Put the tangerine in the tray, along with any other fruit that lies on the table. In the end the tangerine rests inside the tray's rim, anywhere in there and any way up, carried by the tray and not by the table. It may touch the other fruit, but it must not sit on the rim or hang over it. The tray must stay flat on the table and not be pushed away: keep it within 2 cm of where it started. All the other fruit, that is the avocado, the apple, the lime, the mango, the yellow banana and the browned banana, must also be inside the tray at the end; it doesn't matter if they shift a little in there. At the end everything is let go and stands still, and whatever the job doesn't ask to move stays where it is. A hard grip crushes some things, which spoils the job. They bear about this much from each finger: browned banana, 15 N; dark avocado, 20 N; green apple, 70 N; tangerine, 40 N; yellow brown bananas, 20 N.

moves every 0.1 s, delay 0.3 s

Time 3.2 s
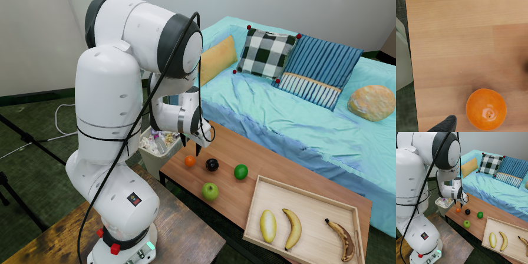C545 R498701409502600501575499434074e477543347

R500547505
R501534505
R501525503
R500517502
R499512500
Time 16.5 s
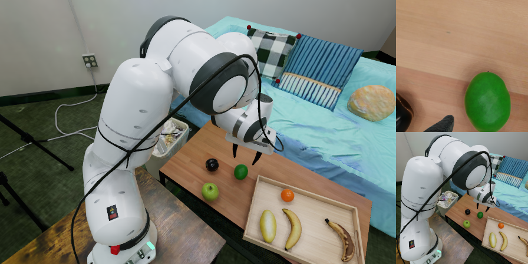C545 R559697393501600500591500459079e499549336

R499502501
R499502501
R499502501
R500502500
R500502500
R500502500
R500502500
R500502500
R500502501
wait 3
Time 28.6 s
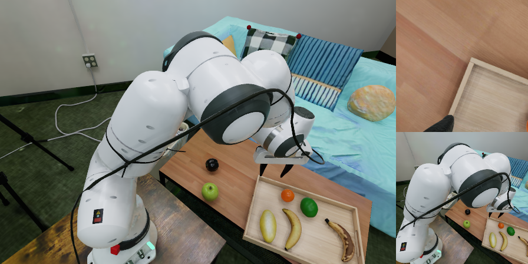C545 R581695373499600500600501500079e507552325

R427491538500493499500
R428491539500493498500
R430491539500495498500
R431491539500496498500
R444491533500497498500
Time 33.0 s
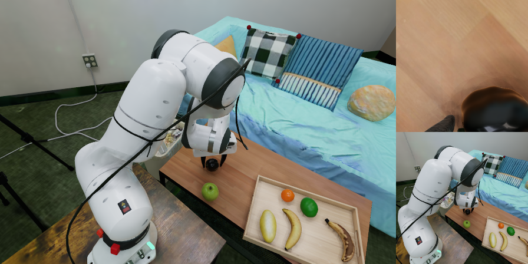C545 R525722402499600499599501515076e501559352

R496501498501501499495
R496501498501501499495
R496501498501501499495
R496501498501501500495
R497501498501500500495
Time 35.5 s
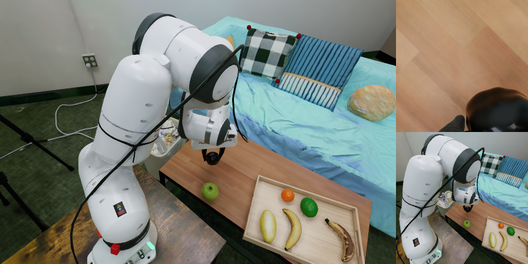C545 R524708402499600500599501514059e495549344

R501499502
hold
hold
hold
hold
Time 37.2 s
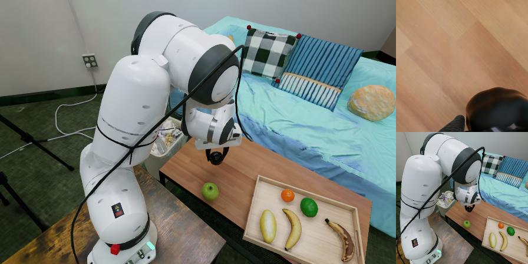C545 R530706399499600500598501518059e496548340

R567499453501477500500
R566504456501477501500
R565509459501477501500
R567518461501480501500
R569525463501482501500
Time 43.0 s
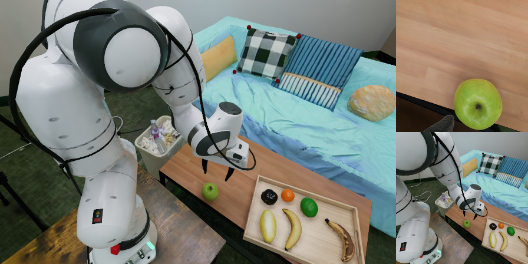C545 R522687365497600499594502466079e466532324

R500496501502502498500
R500496501502502498500
R499497500
R499497499
R499497499
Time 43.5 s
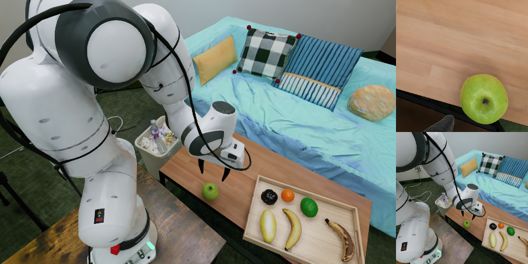C545 R520686365499600499593501463079e461531324

R500498499
hold
hold
hold
hold
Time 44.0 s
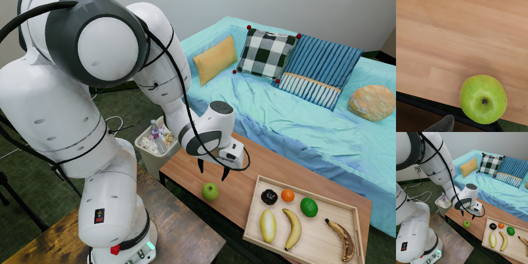C545 R520685364501600500593499462079e459531323

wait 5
R500513501
R500525500
R501537500
R500547501
R499551503502502504500
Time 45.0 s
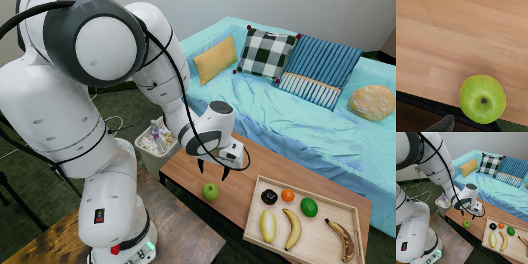C545 R520685364501600500593499464079e460531323

R499553505503503505500
R500552507502503505500
R501550509501503504500
R501549509500502503500
R501548508
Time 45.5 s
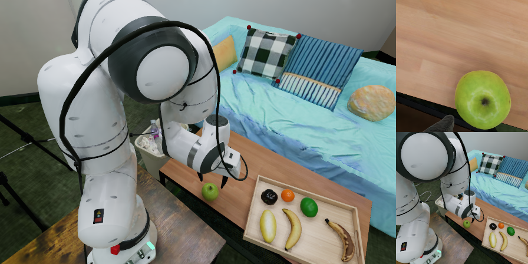C545 R520698362503600499594497465079e478535324

R501543505
R501538502
R501532501
R501526499
R501521499
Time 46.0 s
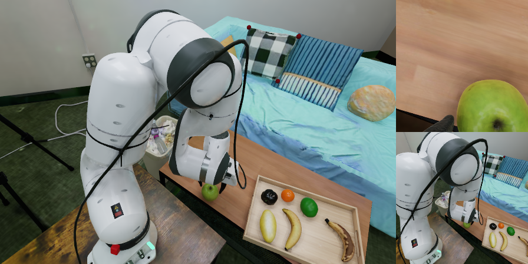C545 R520712364501600500593500464079e494544334

R500518498
R500513498
R499509497
R499508497
R498508497
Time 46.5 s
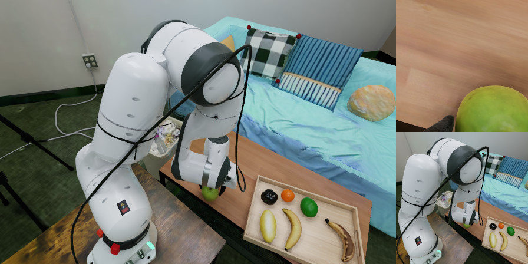C545 R520717365500600500593500465079e497549340

R498506496500502501495
R497505496500502501495
R497505496500502501491
R497505496500501501491
R497505496500501501495
R497505496500501501495
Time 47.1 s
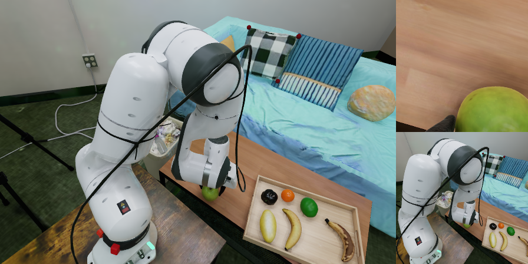C545 R520717365500600500593500464076e498550341

R498505496500502501495
R498494497500501501505
R499483497
R499464498
R500446497
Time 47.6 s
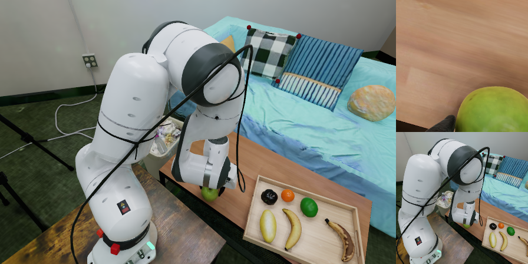C545 R520717365500600500593500464076e498549339

R503448494498498498500
R502458486497498497500
R497474482496498497500
R493486487497498499500
R493491492497498500500
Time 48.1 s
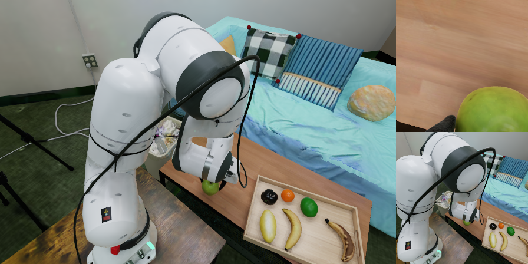C545 R521709368498600503592503462076e496544329

R495492494498498500500
R498491495
R501492495
R502493495
R502496497
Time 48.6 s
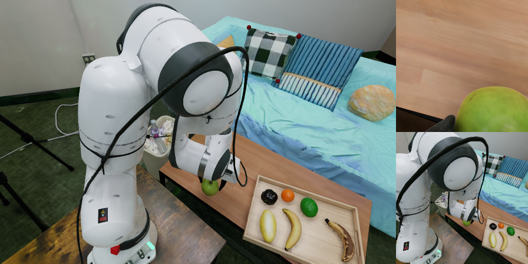C545 R519706365499600501593502463076e491541326

hold
hold
R500503502
R500503502
R500503502
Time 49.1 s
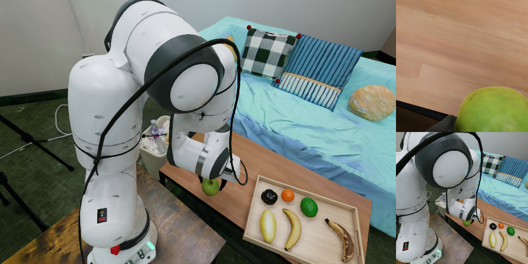C545 R520703363500600500593500463076e487538325

R500503502
R500503502
R500503502
R500503502
R500503502
R506492499500500500490
R511480497
R536480484
R562480470
R581485459498500497490
R588490457
R588495460
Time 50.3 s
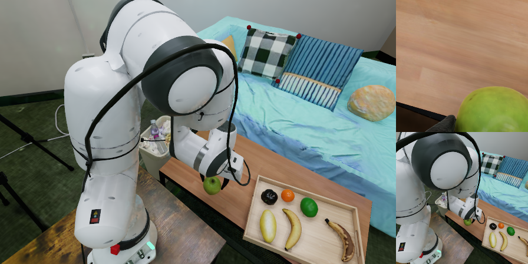C545 R524701363498600502593502463076e487538322

R586500465
R585505468
R586508469
R588510468
R589510467
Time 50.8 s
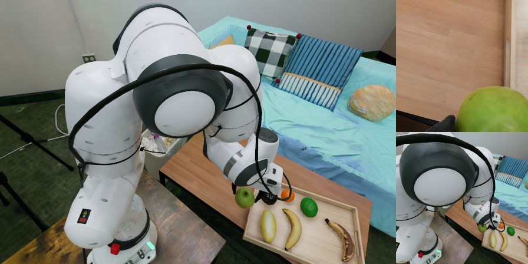C545 R555695345502600499593498463076e491539314

R590509466
R590508466
R591510466
R591512465
R592520466
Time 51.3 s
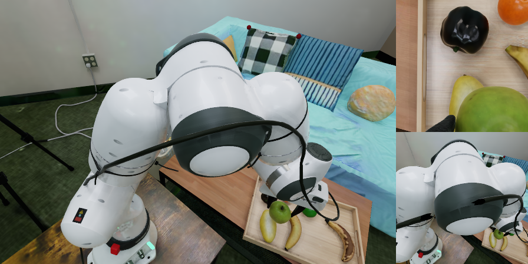C545 R585696331501600499593498463076e505549307

R592528466
R575540474
R558549481
R536547491
R521539497
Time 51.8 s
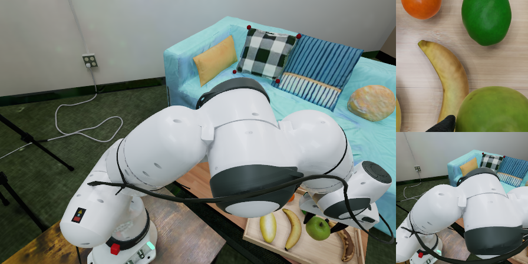C545 R616699317501600500593499463076e519565302

R513525499
R509515499
R506507498
R502505496
R502504496
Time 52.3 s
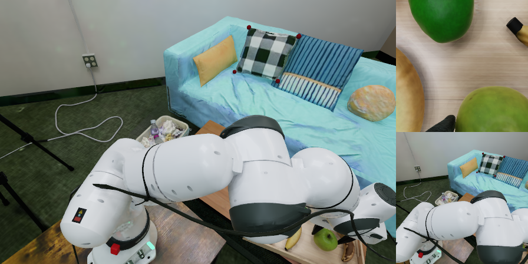C545 R626714315500600502593501463076e528581300

R502503495
R502503496
R502503496
R502503496
R502503496
R502503497
R502502498
R503501499
R503501499
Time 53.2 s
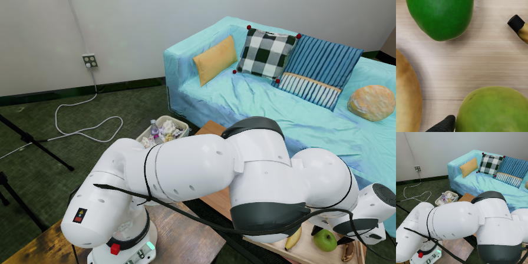C545 R626715314500600501593501463076e529582300

R503501499
R502501499
R502501500
hold
hold
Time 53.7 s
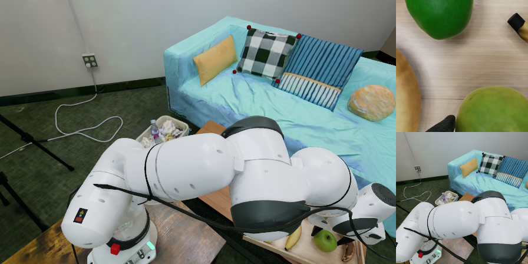C545 R626715314500600500593500463076e529583301

hold
hold
hold
R500499500500500500514
hold
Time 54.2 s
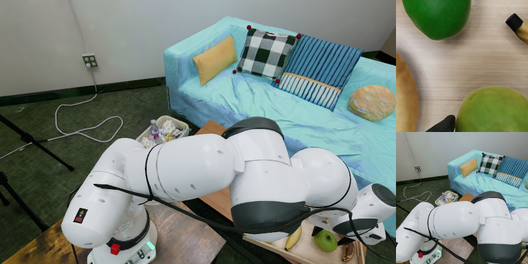C545 R626716314500600500593500463076e529583301

hold
hold
R498500500
R498501500
R498487500
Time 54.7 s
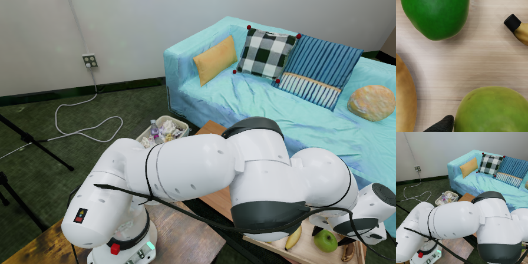C545 R627715314501600500593500463079e529582301

R498474500
R497450500
R494428500
R485414503
R475409507501501503500
R456420519501501504500
R442433529502501504500
R429459538502501504500
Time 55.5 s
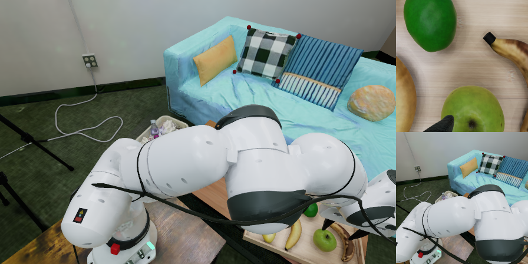C545 R631698315503600499593497464079e525574302

R421478542502502504500
R426492536502502503500
R437497529502502502500
R456497516502503501500
R472496507502503500500
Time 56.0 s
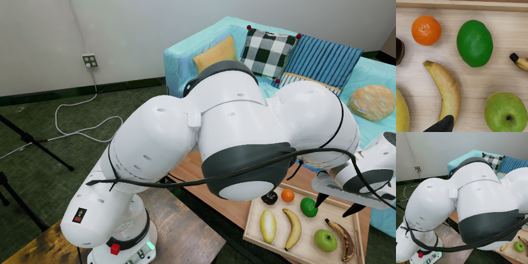C545 R616678327501600499594499465079e513556305

R483495501502503500500
R488495500502503500500
R489495500502503500500
R490495500502503500500
R490495499
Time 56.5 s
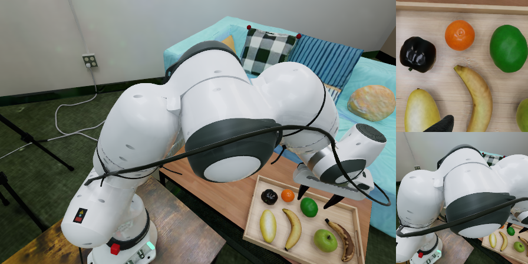C545 R606679333500600498594499466079e507550308

R492495498
R495496498
R498498499
hold
R502502501
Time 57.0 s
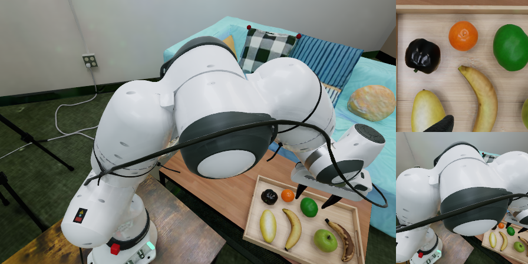C545 R603677333500600500593500463079e505549308

R503503501
R503502501
R503502501
R503502501
R503502502
R503502502
R503502502
R503502501
R503502501
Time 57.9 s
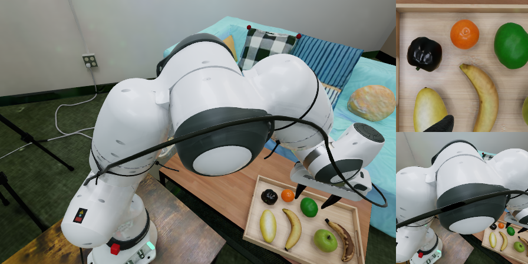C545 R602677332500600500593500463079e504548308

R503502501
R503502501
R502501501
hold
hold
hold
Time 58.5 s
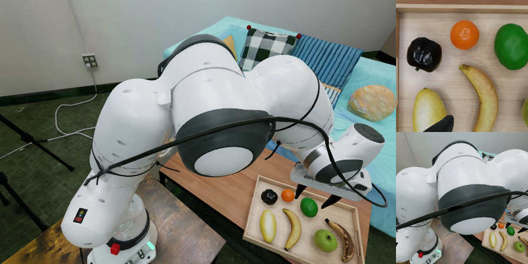C545 R603677333500600500593500463079e505548308

hold
hold
hold
hold
hold
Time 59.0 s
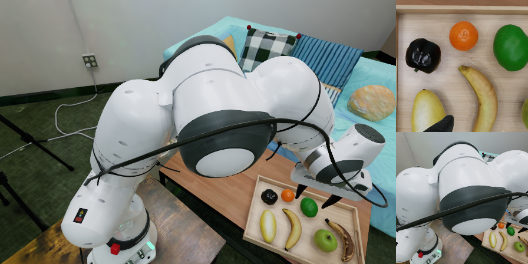C545 R603677333500600500593500463079e505548308

done
